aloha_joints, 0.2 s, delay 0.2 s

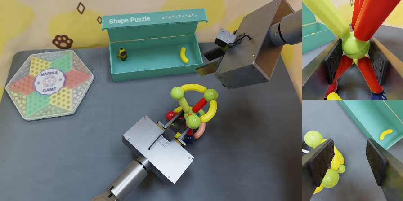R joints 145 -89 -89 -78 30 114 -45, 578 -171 220, 26 45 -85, 88 -48 2, 40. L joints 81 116 -53 -56 75 2 -60, 490 -140 86, 73 -66 -19, -67 -74 -1, 33. Camera 285 -43 647, 41 1 -91, 1 -100 -1
[1.407, 2.022, -0.932, -0.981, 1.310, 0.043, -1.051, 0.35, 2.538, -1.561, -1.560, -1.365, 0.518, 1.988, -0.791, 0.43]

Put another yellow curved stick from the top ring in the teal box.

[1.410, 2.021, -0.943, -0.984, 1.315, 0.037, -1.048, 0.28, 2.501, -1.567, -1.564, -1.227, 0.551, 1.982, -1.100, 0.43]
